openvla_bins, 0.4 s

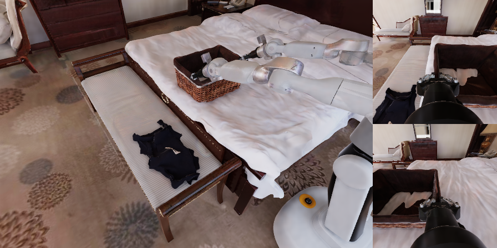R 370 -453 1381, -45 -5 89, 83 -40 40, 15. L 30 -295 1241, -44 -5 90, 82 -42 38, 14. Camera 884, 0 -69 -73

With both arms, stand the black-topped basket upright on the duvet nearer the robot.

130 122 120 128 128 128 0 130 122 120 128 128 128 0
